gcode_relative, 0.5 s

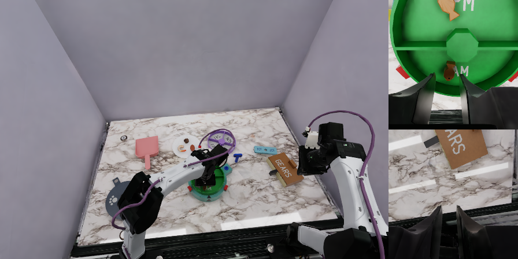R 220 -372 204, 41 -7 -91, -18 -98 0, 20. L 260 11 84, 32 -1 -95, -5 -100 0, 33. Camera -100 73 882, 65 -4 -76, -9 -100 -2

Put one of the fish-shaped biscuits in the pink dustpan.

T1 G91 G1 X0.0 Y0.0 Z0.0 A0.0 B0.0 C0.0 S20.3
T2 G91 G1 X-1.0 Y1.1 Z-4.7 A0.6 B0.4 C0.4 S32.3
